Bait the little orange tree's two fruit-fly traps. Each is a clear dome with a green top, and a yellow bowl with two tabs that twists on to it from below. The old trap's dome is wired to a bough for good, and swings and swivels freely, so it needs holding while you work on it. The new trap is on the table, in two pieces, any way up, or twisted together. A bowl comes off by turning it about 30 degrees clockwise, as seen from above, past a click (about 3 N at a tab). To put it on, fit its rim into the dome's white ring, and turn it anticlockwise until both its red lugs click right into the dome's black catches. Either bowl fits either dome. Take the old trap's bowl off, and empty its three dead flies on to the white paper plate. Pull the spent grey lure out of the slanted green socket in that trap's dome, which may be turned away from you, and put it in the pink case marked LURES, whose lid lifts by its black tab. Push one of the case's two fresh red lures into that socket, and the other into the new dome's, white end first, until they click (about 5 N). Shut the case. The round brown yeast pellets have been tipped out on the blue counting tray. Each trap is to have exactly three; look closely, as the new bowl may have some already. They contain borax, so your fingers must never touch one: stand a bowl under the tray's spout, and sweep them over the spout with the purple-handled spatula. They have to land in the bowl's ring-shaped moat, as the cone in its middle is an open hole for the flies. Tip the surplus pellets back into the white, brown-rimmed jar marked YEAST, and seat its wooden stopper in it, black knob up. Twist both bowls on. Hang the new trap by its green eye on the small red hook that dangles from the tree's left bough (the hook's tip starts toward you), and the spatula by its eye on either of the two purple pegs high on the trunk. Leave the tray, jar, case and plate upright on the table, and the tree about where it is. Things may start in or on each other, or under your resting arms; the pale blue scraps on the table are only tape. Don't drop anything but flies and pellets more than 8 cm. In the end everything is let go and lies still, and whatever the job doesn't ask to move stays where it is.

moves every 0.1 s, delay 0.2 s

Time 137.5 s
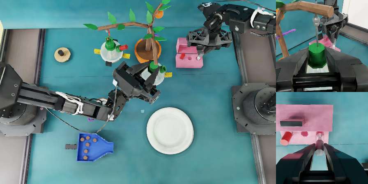C575 R563680341498600491600502499015 L514645315566508574575498434025

R500510499
R500511498
R500513498
R500512499
R500511499
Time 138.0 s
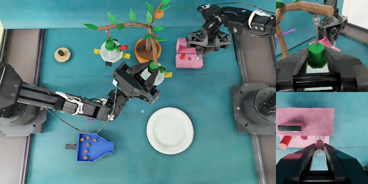C575 R563683341498600491600502498015 L514645315566508574575498434025

R501511499
R501509498
R500506499
R500505499
R500504499
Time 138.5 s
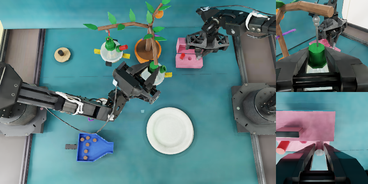C575 R563685341498600491600502498015 L514645315566508574575498434025

R500504499
R500504499
R500503499
R500502500
R500502499
R500502499
R501502499
R500502499
R500502499
R501502499
R500502499
R500502500
R501502499
R501502499
hold
R501502499
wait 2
R500502500
R501502499
R499499501500500500514
R497495503500500501508
R497496503500500500505
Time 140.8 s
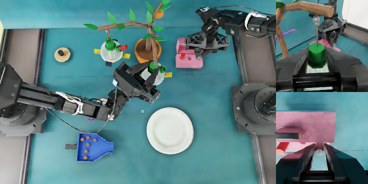C575 R563686341498600491600502498016 L514645315566508574575498434025

R497495504
R496481506
R495468508
R483467507505500502500
R470472506507501502500
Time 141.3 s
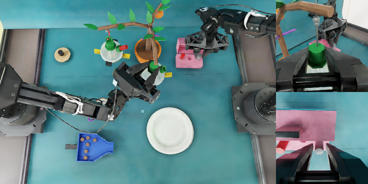C575 R563683340500599488600500499022 L514645315566508574575498434025

R460479503508501502500
R456483501509501502500
R467490502507501501500
R478493503505500500500
R489494505504501501500
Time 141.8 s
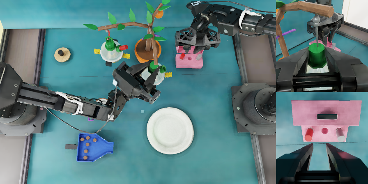C575 R549676339499600496600501498022 L514645315566508574575498434025

R495494506503501501500
R495494505
R496494505
R496494505
R496494504
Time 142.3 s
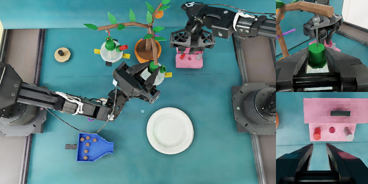C575 R547676339499600498600500498022 L514645315566508574575498434025

R497496504
R498496502
R498497502
R499498501
hold
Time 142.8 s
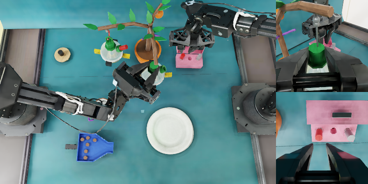C575 R546675340499600499600501497022 L514645315566508574575498434025

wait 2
R501509498500501500505
R502517498500502499505
R503519497
R504522495
R505522495498500498500
R505521495498500498500
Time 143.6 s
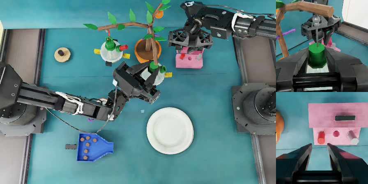C575 R545678341497600501600503495027 L514645315566508574575498434025

R505517496498501498500
R505516495498501497500
R505516495498500498500
R506516495498500498500
R505514495
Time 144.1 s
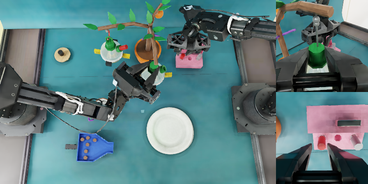C575 R545683341497600501600503494027 L514645315566508574575498434025

R506511496498500497500
R506509495498500497500
R506508496
R506508496
R505506497498500498473
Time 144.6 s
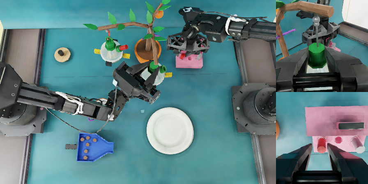C575 R545685341497600501600503494027 L514645315566508574575498434025

R502504499499500499473
R501502500499500500486
R501502500500500500486
R502502499499500500486
R501502500
R501502500
R501502500
R501502500
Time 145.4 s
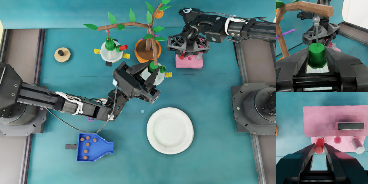C575 R545685341498600500600502494015 L514645315566508574575498434025

R501502500
R501502499
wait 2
R501502499
R501502499
hold
R501502500
hold
R501502499
R500494500501500500490
R498486502
R498475502
R497464503
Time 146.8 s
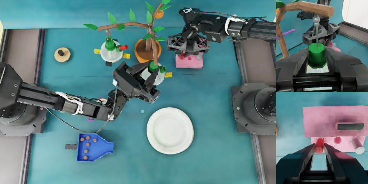C575 R545685340498600500600502494015 L514645315566508574575498434025

R496458502502500503490
R496456501503500505490
R492454489502499516490
R489452477501498526490
R488452469500498532490
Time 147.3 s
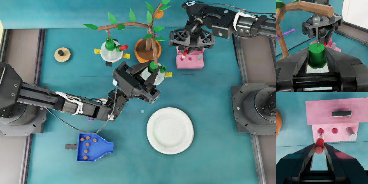C575 R545672339493600499600507495015 L514645315566508574575498434025

R489453469500499533490
R488453469500499534490
R488453467499499534490
R487452467499499534490
R487454466499499534490
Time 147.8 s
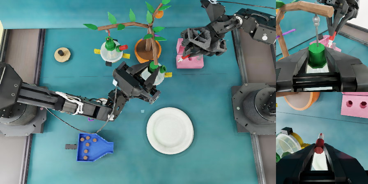C575 R540652324447585497585553499015 L514645315566508574575498434025

R486470476499499524490
R485487485498500514490
R489497492498500506490
R494499495499499503490
R497499498
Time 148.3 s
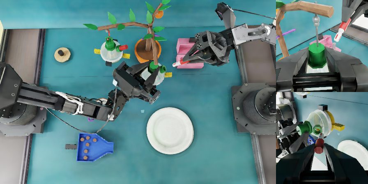C575 R535641315423563496563577498015 L514645315566508574575498434025

R498499499
hold
hold
hold
hold
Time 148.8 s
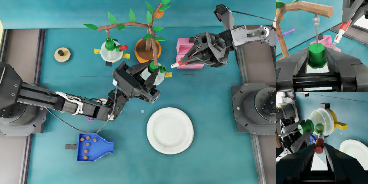C575 R535642315422563495563578498015 L514645315566508574575498434025

R499498500
hold
R495500501499499504490
R492502501498498506490
R494502502497499505490
R496506501497500502490
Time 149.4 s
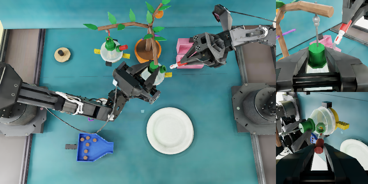C575 R533641314420560492560580500015 L514645315566508574575498434025

R496506501
R497507499
R497506499
R495507498
R496506498
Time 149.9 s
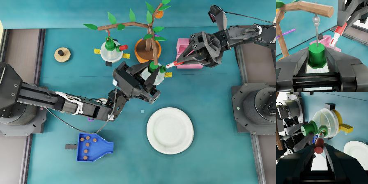C575 R531643315419558491558581498015 L514645315566508574575498434025

R499504498
R500503498
R501502499
R501503498
R501503498
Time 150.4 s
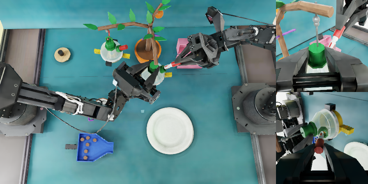C575 R530644315419558491558581498015 L514645315566508574575498434025

R501502499
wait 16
R498500500
R497502499
R493504500
R490506500
R488506501501500501490
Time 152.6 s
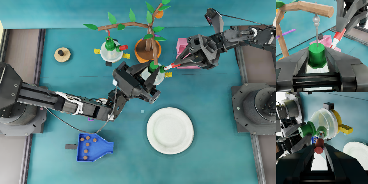C575 R529645314419558491558581498015 L514645315566508574575498434025

R487505500
R489503500
R490502500
R490502500
R492500501
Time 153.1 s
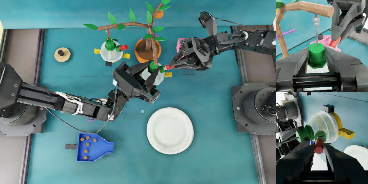C575 R525649314419558491558581498015 L514645315566508574575498434025

R494501501
R494503500
R495503500500500500490
R496502499
R497502500
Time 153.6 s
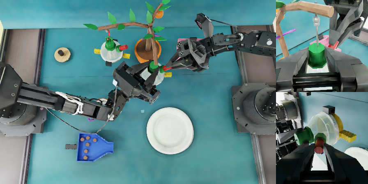C575 R524650314419558491558582499015 L514645315566508575575499434025

R497502499
R497501499
R497502499
R497501499
R497501499 L502500499
R497501500
R497501500
R497501499
R497501499
R497501499
R497502499
R497501500
R499499499499501500514
R501497500499501500508
R500497500500500500505
R500497501
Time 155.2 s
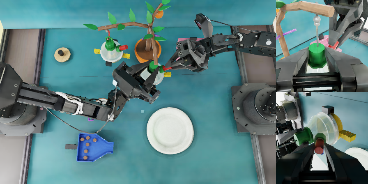C575 R523650314419558492558581498024 L514645315566508575575498434025

R513490501
R526482501502500501500
R526486497511498501500
R518495491519495502500
R510503485526492502508 L499500500500507500490
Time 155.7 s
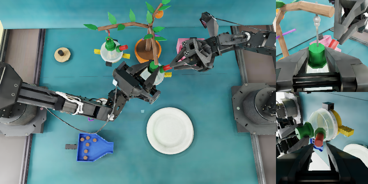C575 R530647314419558493558582503023 L514645315566508574575498434025

R506506482529490502508 L499499500500515500490
R504508484530491502509 L498500500501519501490
R503509487530492501505 L498499500502520501490
R500511489529492499500 L498498499502521500490
R497512490530492498500 L498498498501521500490
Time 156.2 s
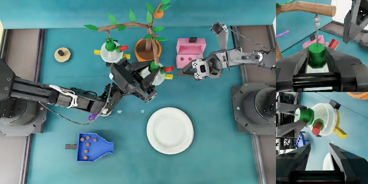C575 R532649307417555506552572546034 L515646314580508559560497420025

R494511493531492498500 L498498500502521501490
R492511495531492497500 L498498499502521500490
R494510498526494496500 L497498500502513500490
R499511500518499493500 L496499500502506501490
R502515500517501490500 L496499501
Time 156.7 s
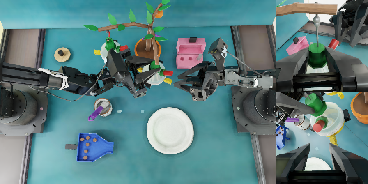C575 R530653303416550519542540582034 L516646314594507533533499406025

R504518501519500487500 L498498500
R505517499522498485500 L499499500
R503510500514500491500
R500503500505501497500
R498499502
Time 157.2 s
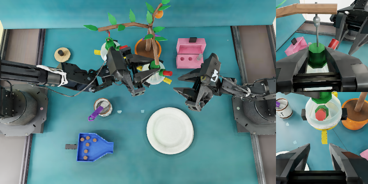C575 R532660302425558533543505590034 L515646314595508531531500405025

R498498502
R497497502
R497497502
R497498502
R498497502
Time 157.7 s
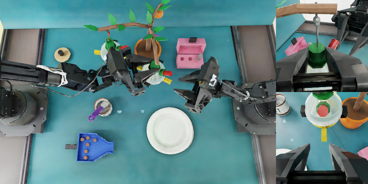C575 R532661302426558533543504590034 L515646314595508531532500405025

R499498501
R499498500
hold
hold
hold
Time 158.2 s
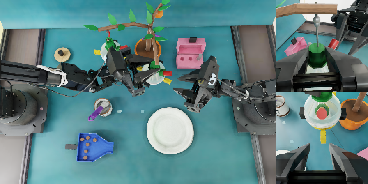C575 R532660303425557534544504590034 L515646314595508532532499405025

hold
R493504505500500499500
R487507510501500498500
R488508510
R490508509501500498500
R491508507
R492508507501499498500
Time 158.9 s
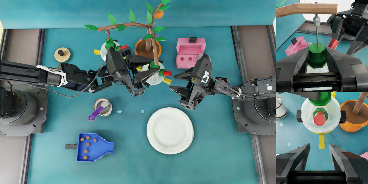C575 R528662305426559534544503590034 L515646314595508532532499405025

R494507506
R494506504
R494505504
R494504504
R497502503
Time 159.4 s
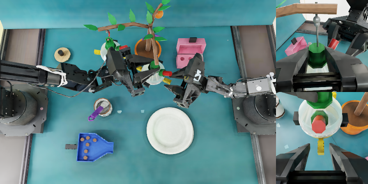C575 R524665308427559534543502590034 L515646314595508532532499405025

R499501501
hold
hold
R502502501500500498466
R504504500500500498466
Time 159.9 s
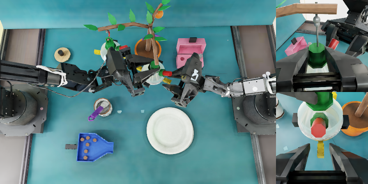C575 R524666308427559534543501590034 L515646314595508532532499405025

R503503500500500499480
R502502500500500499489
R502502500500500499489
R502502500500500499489
R502502500
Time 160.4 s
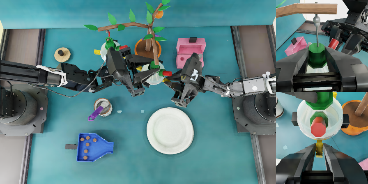C575 R524666308428560534543501590012 L515646314595508532532499405025

R502502500
R502502500
R502502500
R502502500
R502502500
hold
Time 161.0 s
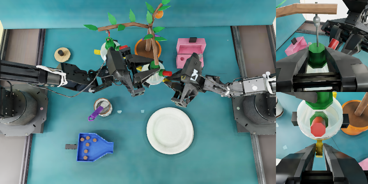C575 R524666308428560534543501590012 L515646314595508532532499405025

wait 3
R500501497500506500490
R498501495500512500490
R496501493500516500490
R495501493500518500490
R494501493499518500490
R494500493499518500490
R493500493499518501490
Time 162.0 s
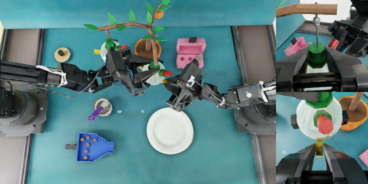C575 R523666306437560549561499579012 L515646314595508532532499405025

R493501493499519501490
R492500492499518501490
R492499493500518501490
R491497494500518501490
R489495493500517502490
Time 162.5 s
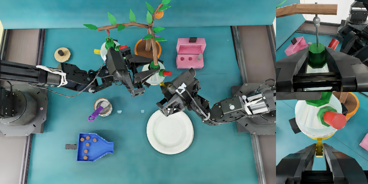C575 R522668304454561565581498559012 L515646314595508532532499405025

R488493494500517503490
R487492495501517503490
R489493496501511503490
R491492496500505503490
R495499498500502503490
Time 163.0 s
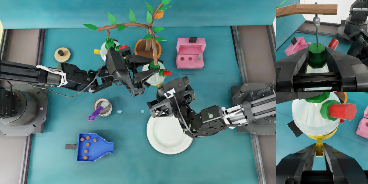C575 R520669302472561574592496538012 L515646314595508532532499405025

R496504498
R496503498
R496504498
R497504498
R497505498
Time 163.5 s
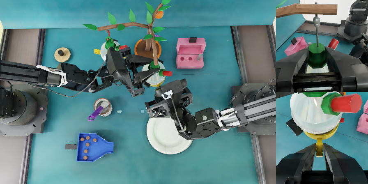C575 R519672302474561574593497535012 L515646314595508532532499405025

R497502499
R497502499
R496503499
R495504498
R495502498
